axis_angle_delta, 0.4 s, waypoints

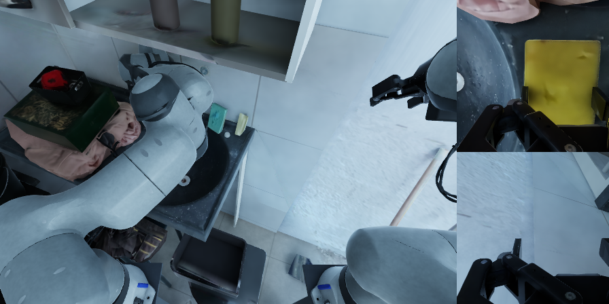R 345 -364 541, 47 2 -88, 2 100 3, 88. L 721 348 182, -2 16 -99, 94 33 4, 69. Camera -93 30 888, 63 -2 -78, 0 -100 2

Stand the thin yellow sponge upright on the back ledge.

left position: -2.2 -5.4 0.5; rotation: 0.05 -0.86 0.50 27.7; gripper: 2.9
